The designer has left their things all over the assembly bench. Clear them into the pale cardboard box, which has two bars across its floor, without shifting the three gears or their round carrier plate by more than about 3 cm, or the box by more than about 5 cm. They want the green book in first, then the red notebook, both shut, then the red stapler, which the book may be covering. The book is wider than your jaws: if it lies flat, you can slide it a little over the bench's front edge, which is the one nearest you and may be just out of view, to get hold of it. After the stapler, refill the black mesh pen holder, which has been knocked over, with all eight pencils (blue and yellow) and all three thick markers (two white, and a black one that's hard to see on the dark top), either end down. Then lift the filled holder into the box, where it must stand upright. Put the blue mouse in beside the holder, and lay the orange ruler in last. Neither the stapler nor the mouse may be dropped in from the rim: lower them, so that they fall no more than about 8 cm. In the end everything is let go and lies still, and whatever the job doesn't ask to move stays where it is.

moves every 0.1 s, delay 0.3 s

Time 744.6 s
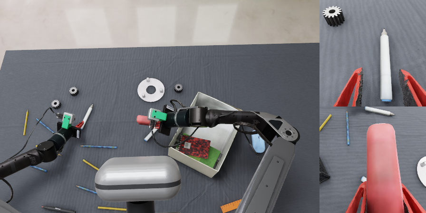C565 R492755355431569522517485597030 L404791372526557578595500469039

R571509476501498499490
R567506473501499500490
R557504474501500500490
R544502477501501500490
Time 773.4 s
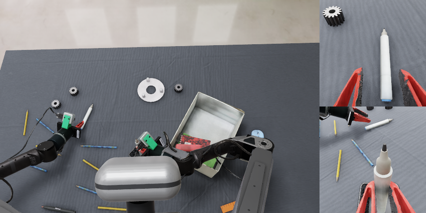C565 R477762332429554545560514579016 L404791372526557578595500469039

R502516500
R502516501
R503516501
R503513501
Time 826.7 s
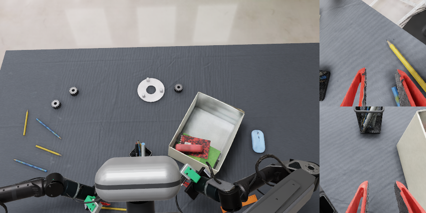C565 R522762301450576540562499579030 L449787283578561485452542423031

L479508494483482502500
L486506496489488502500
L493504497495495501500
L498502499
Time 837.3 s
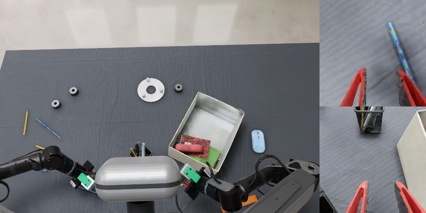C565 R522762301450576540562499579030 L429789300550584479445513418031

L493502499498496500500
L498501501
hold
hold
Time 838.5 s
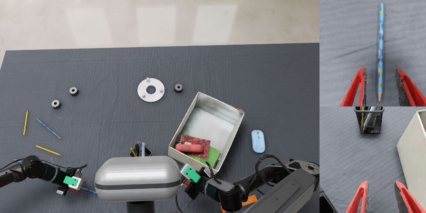C565 R522762301450576540562499579030 L418792296555582483470500405031

L508514497
L508515497
L508515497
L507514497
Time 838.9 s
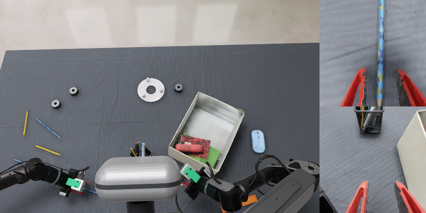C565 R522762301450576540562499579030 L419796295554582483470500405031

L505510498
L504507498
L503503499500501500469
L502503499500501500469
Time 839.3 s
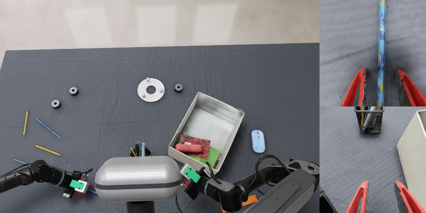C565 R522762301450576540562499579030 L421802295554582483469500405031

L501503498499501501482
L499503497499501501494
L499503497499501501494
L499503497499501501494
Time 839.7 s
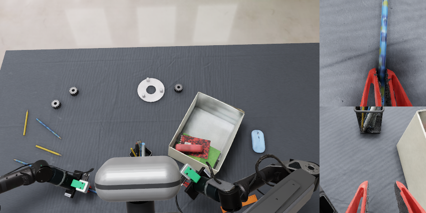C565 R522762301450576540562499579030 L422802295555582484470502405006

L499503497
L499503497
L500503497
L500503497
L499479497
L499454497
L500460502
L496482507503499500494
L497496503
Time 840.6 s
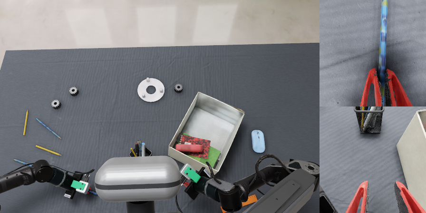C565 R522762301450576540562499579030 L423798293554582480468498405006

L499498502
L499498501
L499498501
hold
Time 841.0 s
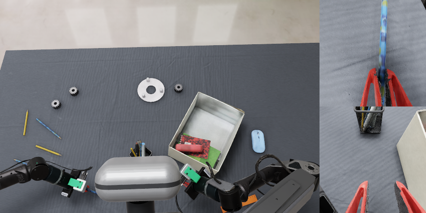C565 R522762301450576540562499579030 L422791294555582482468500405006

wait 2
L504498503503503500494
L514494512511513500494
L529486525522526499494
L546476538532537498494
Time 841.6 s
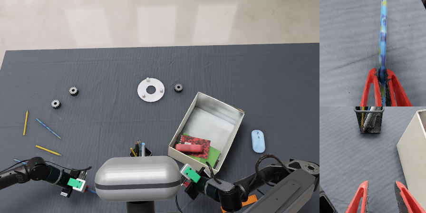C565 R522762301450576540562499579030 L422791295554582482469500405006

L559465547541545499494
L568453552548550500494
L576441552552552502494
L579430547554550503494
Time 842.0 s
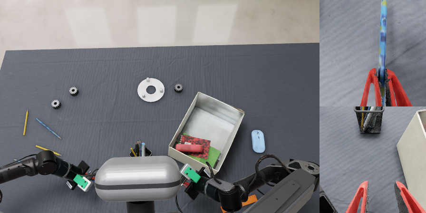C565 R522762301450576540562499579030 L431786305547588492437527428006

L579423536554547503494
L573423523550541503494
L564430510543534503494
L550444501534526502494
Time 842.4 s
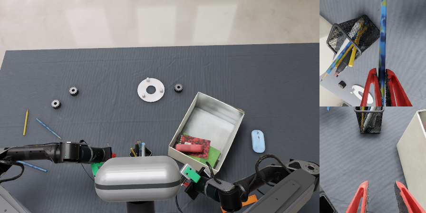C565 R522762301450576540562499579030 L455764326545586524411544511006

L533464497521516501494
L516485496509507501494
L507496498503503501494
L504499498
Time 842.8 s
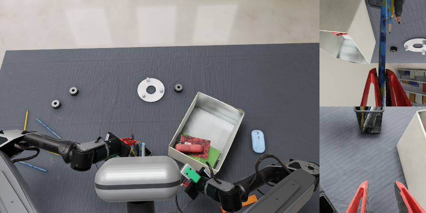C565 R522762301450576540562499579030 L475740331555570546424518563006

L503500498
L503500498
L503500498
L502500499
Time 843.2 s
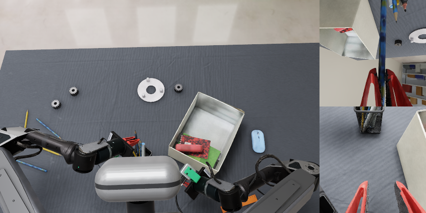C565 R522762301450576540562499579030 L478738331556568547427514566006

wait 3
L500506499
L500512499
L499517497
L499518496
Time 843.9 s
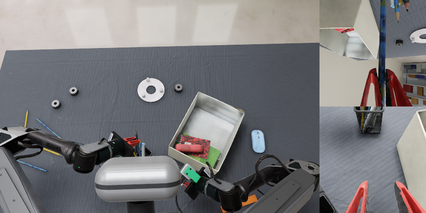C565 R522762301450576540562499579030 L478738331556568547427514567006

L499518497
L499518497
L498519498
L498515499
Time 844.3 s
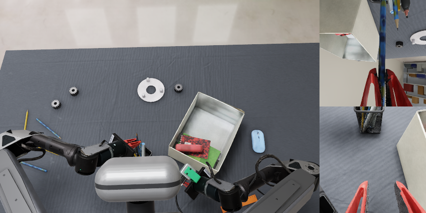C565 R522762301450576540562499579030 L479743330557567548427513568006

L498515499
L498515500
L497518500
L497519499
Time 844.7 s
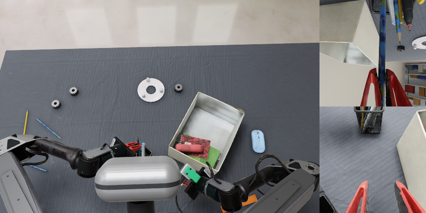C565 R522762301450576540562499579030 L479748329557567547428513568006

L497519499
L497519499
L496519500
L496515501
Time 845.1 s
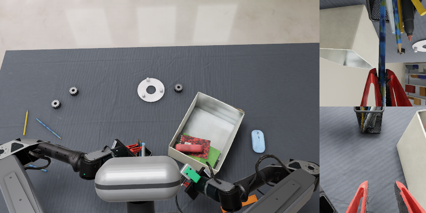C565 R522762301450576540562499579030 L479753328557567547429513569006

L496515501
L496516501
L496519500
L496520499
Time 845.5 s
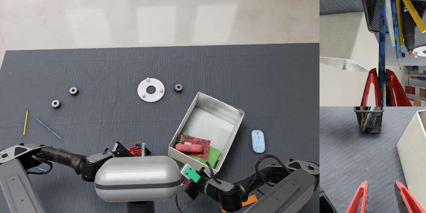C565 R522762301450576540562499579030 L479759328557567547428513568006

L496520499
L496519499
L496519500
L496515500
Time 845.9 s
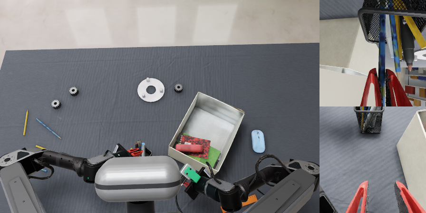C565 R522762301450576540562499579030 L479764328557567547428513569006

L496512500
L496509501
L496506501499499500516
L495504502499499500516
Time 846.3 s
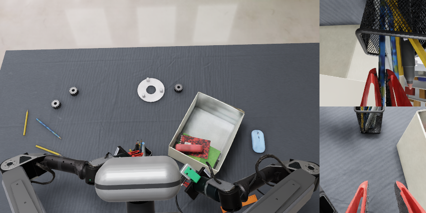C565 R522762301450576540562499579030 L479770327557567547428513568006

L495503502500499500512
L495503503
L496502502
L497502502
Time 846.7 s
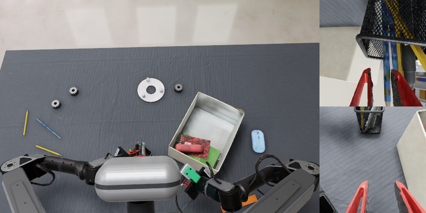C565 R522762301450576540562499579030 L479771327558567546428514568020

L497501502
L498501501
hold
L491479493499500500511
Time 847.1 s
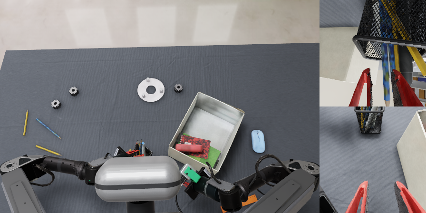C565 R522762301450576540562499579030 L479771327557567547428514568020

L483458487500500500511
L486462493502500500506
L493482501503500501500
L498497502
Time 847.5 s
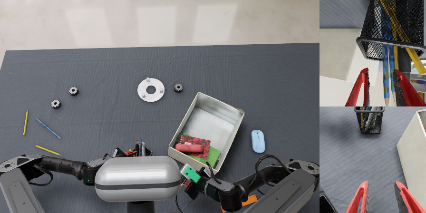C565 R522762301450576540562499579030 L477768324557568545428516567028

L500499499
hold
hold
L498502501499499501500
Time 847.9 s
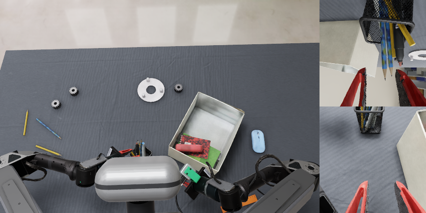C565 R522762301450576540562499579030 L474761324557568547427514567031

L491510508496496503500
L480521518493491506500
L466531529490486509500
L453538534486481511500
L440542537483476512500
L429543537481473512500
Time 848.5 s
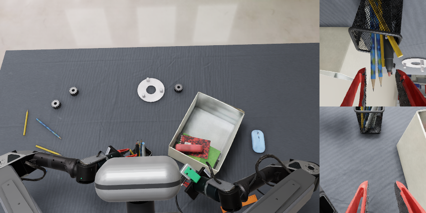C565 R522762301450576540562499579030 L469767327550574545422515561031

L419541534479469511500
L411536529478466509500
L408529523479463507500
L406522517479460505500
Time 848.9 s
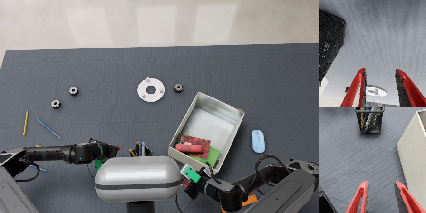C565 R522762301450576540562499579030 L446784338525591534406515530031

L409515510480460502500
L413508506482459500500
L419502502484459498500
L427497500487461497500
